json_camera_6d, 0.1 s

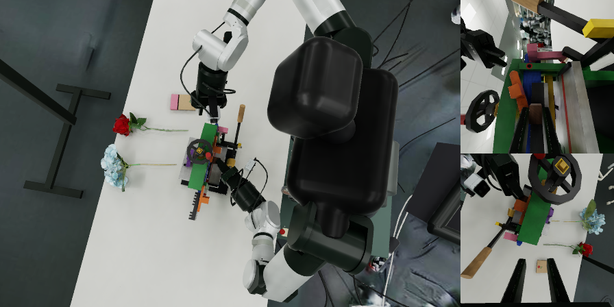R -80 -145 1027, -17 58 80, -97 4 -24, 30. L -39 39 1102, -63 -76 16, -1 21 98, 18. Camera 1250, 0 -22 -97
{"right": {"position": [-0.080, -0.145, 1.027], "rotation": [0.172, 0.814, -0.555, -0.970, 0.043, -0.238], "gripper": 0.030}, "left": {"position": [-0.039, 0.039, 1.102], "rotation": [0.777, -0.615, 0.136, -0.006, 0.208, 0.978], "gripper": 0.018}}

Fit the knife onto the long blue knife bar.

{"right": {"position": [-0.080, -0.145, 1.027], "rotation": [0.173, 0.814, -0.555, -0.970, 0.043, -0.239], "gripper": 0.032}, "left": {"position": [-0.043, 0.038, 1.102], "rotation": [0.775, -0.617, 0.136, -0.007, 0.207, 0.978], "gripper": 0.000}}
